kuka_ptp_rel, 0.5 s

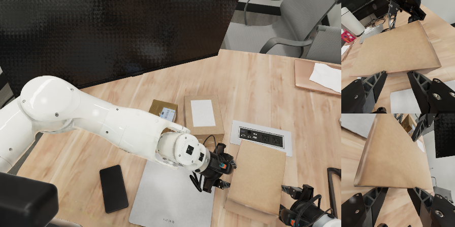R joints -133 -40 136 -93 -6 -40 56, 323 -476 121, 62 41 -67, 74 -3 67, 44. L joints 1 -102 26 -76 -72 20 -3, 346 -325 129, 12 -70 -70, -94 15 -31, 45. Camera 33 -205 839, 57 14 -81, 24 -97 0

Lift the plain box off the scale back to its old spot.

R: PTP_REL {A1 4.26, A2 0.72, A3 -5.29, A4 6.43, A5 -4.74, A6 -2.06, A7 -4.28}
R: GRIP(43.6)
L: PTP_REL {A1 6.43, A2 -3.41, A3 1.62, A4 9.40, A5 4.79, A6 -5.01, A7 -3.02}
L: GRIP(45.1)
